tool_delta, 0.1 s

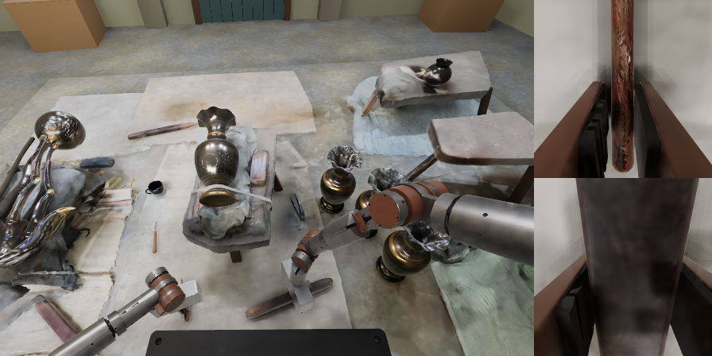R 90 936 276, 0 100 -1, 35 -1 -94, 32. L -285 941 238, 0 100 0, 94 0 34, 13. Base. Camera 959, 0 75 66, 100 0 0

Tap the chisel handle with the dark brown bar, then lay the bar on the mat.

R500500500500500500468 L500500500500500500487 B500500500
